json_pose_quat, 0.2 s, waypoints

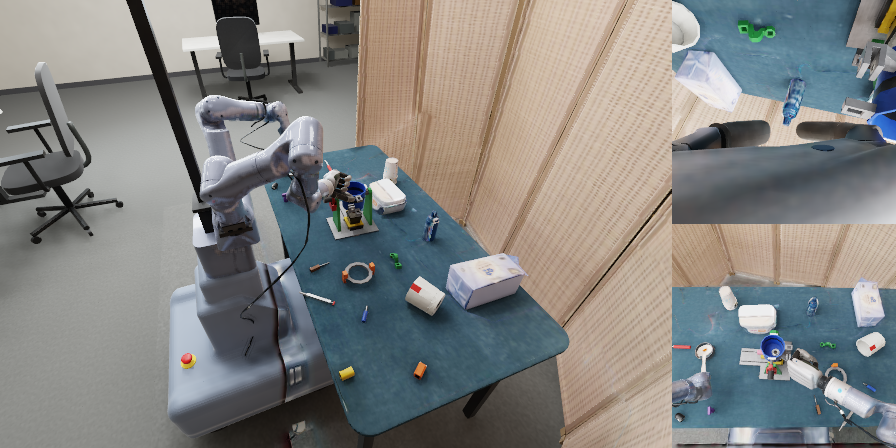R 400 -87 229, 67 -29 -68, 12 95 -28, 20, tips -7 110 107, -24 130 133, -28 82 82, -48 88 81, -64 89 70. L 245 501 39, -29 1 -96, 7 100 0, 24, tips -17 107 106, -2 128 134, 8 89 66, 27 85 67, 45 85 61. Camera 66 -923 873, 24 73 -65, 95 -32 -1
{"right": {"position": [0.400, -0.087, 0.229], "rotation": [0.368, 0.002, 0.917, -0.156], "gripper": 0.020, "thumb": [-0.007, 0.110, 0.107], "index": [-0.024, 0.130, 0.133], "middle": [-0.028, 0.082, 0.082], "ring": [-0.048, 0.088, 0.081], "little": [-0.064, 0.089, 0.070]}, "left": {"position": [0.245, 0.501, 0.039], "rotation": [0.145, -0.034, -0.989, -0.003], "gripper": 0.024, "thumb": [-0.017, 0.107, 0.106], "index": [-0.002, 0.128, 0.134], "middle": [0.008, 0.089, 0.066], "ring": [0.027, 0.085, 0.067], "little": [0.045, 0.085, 0.061]}}

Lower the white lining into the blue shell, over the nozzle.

{"right": {"position": [0.406, -0.108, 0.221], "rotation": [0.372, 0.017, 0.912, -0.173], "gripper": 0.027, "index": [-0.024, 0.129, 0.132]}, "left": {"gripper": 0.032, "thumb": [-0.017, 0.108, 0.105], "index": [-0.002, 0.127, 0.134]}}
